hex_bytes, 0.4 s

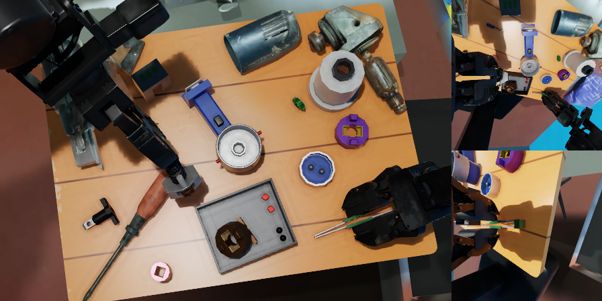R 200 998 88, -47 86 -18, 35 0 -94, 15. L -86 861 171, 48 80 -36, 42 -57 -71, 7. Camera 1016, 0 98 19, 100 0 0

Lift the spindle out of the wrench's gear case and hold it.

8037FB7FD7F780E811726800800800800800800FFF
